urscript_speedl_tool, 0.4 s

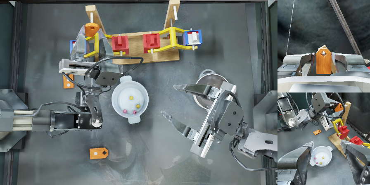R 64 536 43, -84 34 43, 45 -1 89, 53. L -124 601 221, 1 -3 100, 86 51 1, 33. Camera 857, -1 99 12, 100 1 0

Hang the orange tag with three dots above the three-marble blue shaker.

speedl(in_tool([0.000, 0.000, 0.000, 0.00, 0.00, 0.00]), a=5) # right
rq_move(22) # right
speedl(in_tool([-0.001, -0.001, 0.012, 0.00, 0.00, 0.00]), a=5) # left
rq_move(255) # left
